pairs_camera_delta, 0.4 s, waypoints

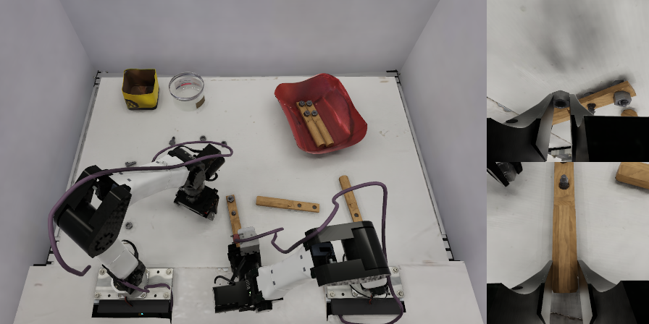R -6 245 960, -19 -56 81, 98 -18 11, 27. L -96 148 983, 0 49 87, 47 -77 44, 19. Camera 978, 0 -49 -87

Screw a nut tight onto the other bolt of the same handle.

R: position x=+0 y=+0 z=+0 grip=-27 | L: position x=+46 y=-23 z=-25 rotation rx=-0.3 ry=-3.6 rz=-5.8 grip=-19
